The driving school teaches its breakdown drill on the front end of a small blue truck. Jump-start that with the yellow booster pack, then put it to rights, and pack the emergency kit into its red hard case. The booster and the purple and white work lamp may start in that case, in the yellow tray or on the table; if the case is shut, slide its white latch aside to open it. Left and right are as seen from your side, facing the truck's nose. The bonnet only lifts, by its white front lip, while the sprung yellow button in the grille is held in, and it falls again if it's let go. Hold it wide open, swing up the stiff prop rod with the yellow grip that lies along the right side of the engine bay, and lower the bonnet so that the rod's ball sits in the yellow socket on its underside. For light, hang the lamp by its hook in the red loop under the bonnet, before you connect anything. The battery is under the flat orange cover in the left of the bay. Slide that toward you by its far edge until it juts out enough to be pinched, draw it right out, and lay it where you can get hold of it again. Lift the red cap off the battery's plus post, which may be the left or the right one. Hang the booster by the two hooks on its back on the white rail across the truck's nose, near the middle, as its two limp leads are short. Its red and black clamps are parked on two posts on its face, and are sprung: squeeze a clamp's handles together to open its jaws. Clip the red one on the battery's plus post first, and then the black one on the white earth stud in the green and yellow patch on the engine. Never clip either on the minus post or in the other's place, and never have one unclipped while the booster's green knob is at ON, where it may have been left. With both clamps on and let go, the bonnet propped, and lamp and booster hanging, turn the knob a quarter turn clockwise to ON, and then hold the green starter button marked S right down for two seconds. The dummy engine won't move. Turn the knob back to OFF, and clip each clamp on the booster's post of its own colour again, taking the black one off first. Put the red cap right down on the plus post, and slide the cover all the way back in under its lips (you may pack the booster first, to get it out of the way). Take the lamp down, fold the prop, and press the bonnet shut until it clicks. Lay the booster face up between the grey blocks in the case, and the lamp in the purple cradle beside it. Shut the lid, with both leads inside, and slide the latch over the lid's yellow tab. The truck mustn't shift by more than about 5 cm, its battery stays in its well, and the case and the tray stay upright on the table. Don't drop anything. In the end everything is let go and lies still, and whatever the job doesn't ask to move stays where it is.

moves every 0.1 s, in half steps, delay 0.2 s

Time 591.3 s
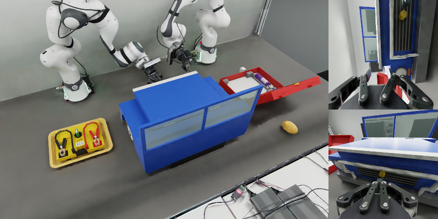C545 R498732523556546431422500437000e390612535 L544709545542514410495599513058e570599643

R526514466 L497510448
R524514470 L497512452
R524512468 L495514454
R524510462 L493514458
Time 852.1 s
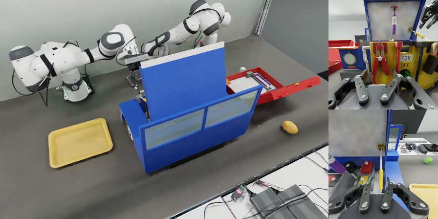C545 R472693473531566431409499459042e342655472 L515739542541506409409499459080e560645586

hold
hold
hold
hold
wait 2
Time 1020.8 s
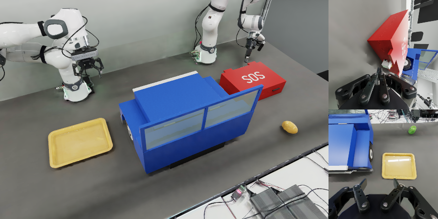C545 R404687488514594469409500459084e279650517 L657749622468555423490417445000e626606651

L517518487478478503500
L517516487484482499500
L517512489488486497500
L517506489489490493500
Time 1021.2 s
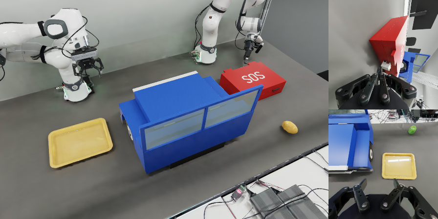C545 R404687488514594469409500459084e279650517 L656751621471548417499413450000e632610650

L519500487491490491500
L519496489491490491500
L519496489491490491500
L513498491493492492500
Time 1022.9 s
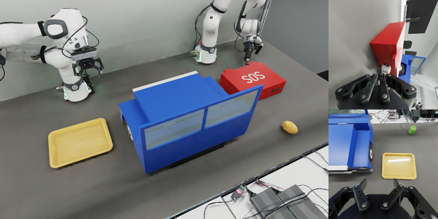C545 R404687488514594469409500459084e279650517 L658752620476544413500411455000e636612650

L483520455
L481526455
L481526457
L481526461
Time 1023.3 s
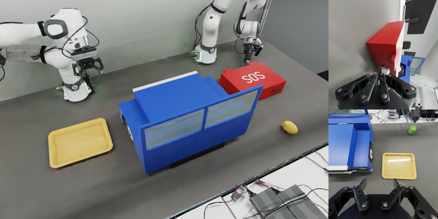C545 R404687488514594469409500459084e279650517 L657753614477542412501410456000e636613649

L481524463
L478518473
L475514482
L473508488
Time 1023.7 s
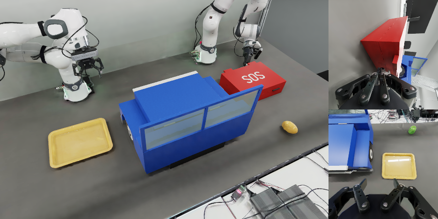C545 R404687488514594469409500459084e279650517 L655755607477542412501410456000e637614646

L473506490
L473504490
L473502488
L467500486
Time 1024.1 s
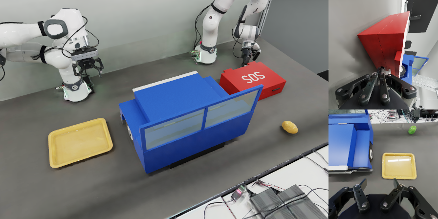C545 R404687488514594469409500459084e279650517 L651757605477542412501410456000e637614645

L463498484
L463498484
L465496484
L469494486
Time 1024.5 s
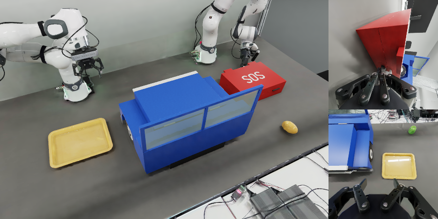C545 R404687488514594469409500459084e279650517 L649758604477542412502410456000e637614645

L469492486
L471490488
L471488488
L477488490
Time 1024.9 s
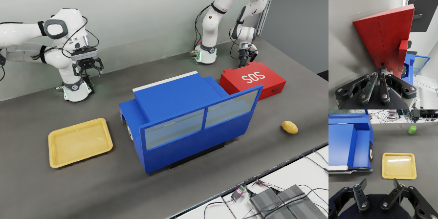C545 R404687488514594469409500459084e279650517 L646758603477542412502410456000e637614644

L481486491504502496500
L485486493504502496500
L487486493
L487486493
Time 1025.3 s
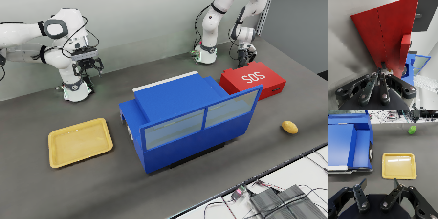C545 R404687488514594469409500459084e279650517 L644759602477542412502410456000e637614643

L487486493
L489484493
L491484493
L491486493
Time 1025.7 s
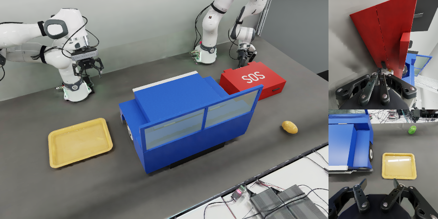C545 R404687488514594469409500459084e279650517 L643759602477544413500411455000e636613643

L492488495
L492492495
L492496495
L492496495
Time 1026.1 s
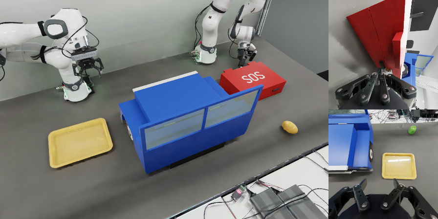C545 R404687488514594469409500459084e279650517 L643757602478546414498411454000e633611644

L492496495
L497486510
L504478526
L511468539
L518462553
L528456562
L539452568
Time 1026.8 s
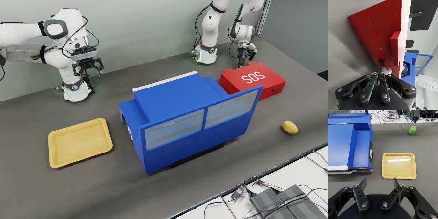C545 R404687488514594469409500459084e279650517 L643756604477545414498411454000e631610646

L547444575
L556438580
L564432582500496502540
L568430584500496502540
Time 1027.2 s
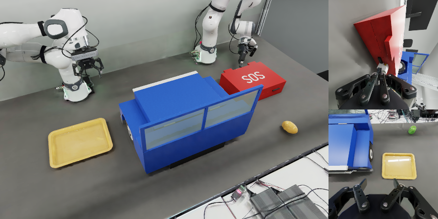C545 R404687488514594469409500459084e279650517 L645750611476545414499411454000e627606650

L565426578500498502540
L559424574500498502540
L550436565502500504540
L542446559502500504540
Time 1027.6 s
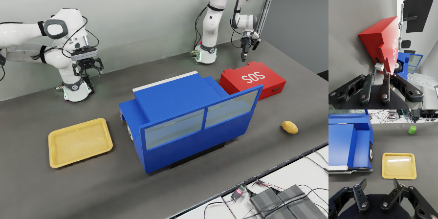C545 R404687488514594469409500459084e279650517 L651740618477544413499411455032e619603656

L533464548504500504534
L525480542504500504521
L521490539504500504509
L519496539
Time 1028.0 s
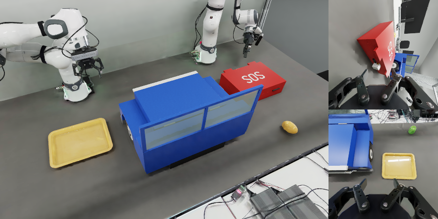C545 R404687488514594469409500459084e279650517 L655733622478543413498410456080e613600659

L517496539
L517496539
L518496535
L514498525
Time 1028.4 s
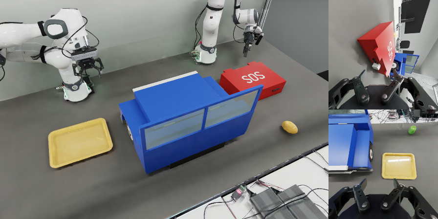C545 R404687488514594469409500459084e279650517 L655732623478544413499411455085e612600660

L507502514
L500506504
L498508498
L498510498
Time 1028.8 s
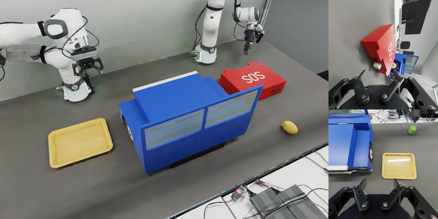C545 R404687488514594469409500459084e279650517 L657731627478545413500411454085e612600661

L498510498
L498510498
L500508498
L502504498
L502502496
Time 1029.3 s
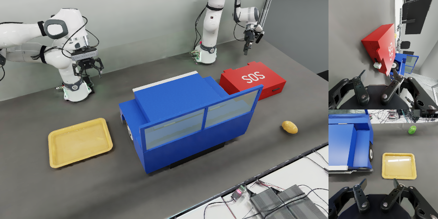C545 R404687488514594469409500459084e279650517 L657732627478545413501411454085e613600661

L502500496
L502500496
hold
hold
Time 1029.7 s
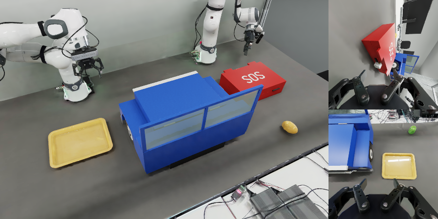C545 R404687488514594469409500459084e279650517 L657732627477545414501411454085e614601660

hold
hold
hold
hold
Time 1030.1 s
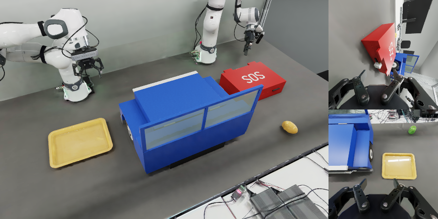C545 R404687488514594469409500459084e279650517 L657732627476545414500411454085e614601660

hold
hold
hold
hold
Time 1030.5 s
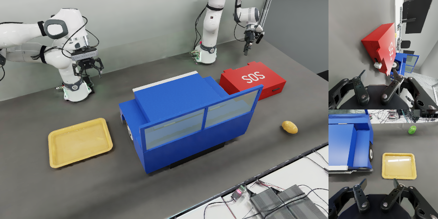C545 R404687488514594469409500459084e279650517 L657732627476545414500411454085e614601660

hold
hold
hold
hold
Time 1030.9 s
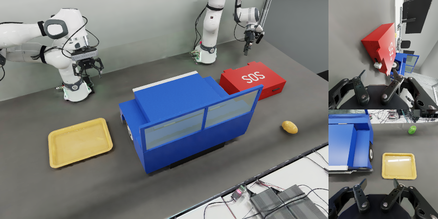C545 R404687488514594469409500459084e279650517 L657732627477545414500411454085e614601660

done
